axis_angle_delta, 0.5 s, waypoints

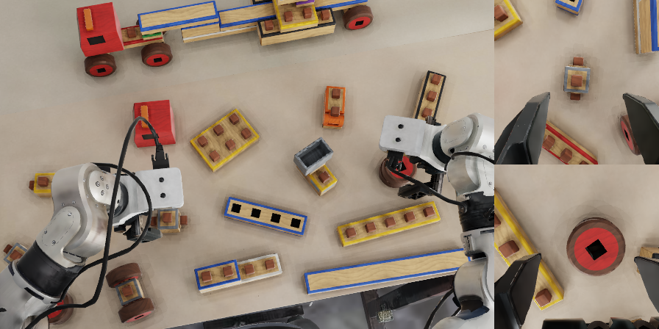R 326 -255 59, 6 25 -97, 94 -34 -2, 76. L 283 126 105, 3 -37 -93, -100 -1 -3, 57. Camera 70 17 929, 31 -3 -95, -10 -100 0

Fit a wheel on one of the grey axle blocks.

right position: 0.3 -0.2 0.4; rotation: -0.07 -0.88 -0.48 0.6; gripper: 7.6
left position: 0.8 0.1 -2.8; rotation: 0.90 0.21 -0.37 5.9; gripper: 5.6
